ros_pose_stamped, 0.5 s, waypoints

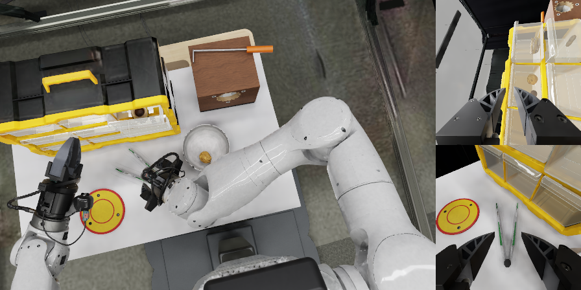R 290 181 64, 43 44 -79, 72 -69 0, 55. L 371 306 283, 85 -48 23, 20 -11 -97, 26. Camera 155 31 1025, 19 -4 -98, -21 -98 0
right_pose: {position: {x: 0.2901, y: 0.1812, z: 0.0642}, orientation: {x: -0.871, y: -0.371, z: -0.297, w: 0.125}}
right_gripper: {position: 0.0549}
left_pose: {position: {x: 0.3714, y: 0.3064, z: 0.2833}, orientation: {x: -0.314, y: 0.537, z: -0.677, w: 0.394}}
left_gripper: {position: 0.0261}

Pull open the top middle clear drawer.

right_pose: {position: {x: 0.2891, y: 0.1827, z: 0.0651}, orientation: {x: -0.871, y: -0.371, z: -0.298, w: 0.126}}
right_gripper: {position: 0.0553}
left_pose: {position: {x: 0.4117, y: 0.2892, z: 0.2832}, orientation: {x: -0.313, y: 0.538, z: -0.677, w: 0.394}}
left_gripper: {position: 0.0265}
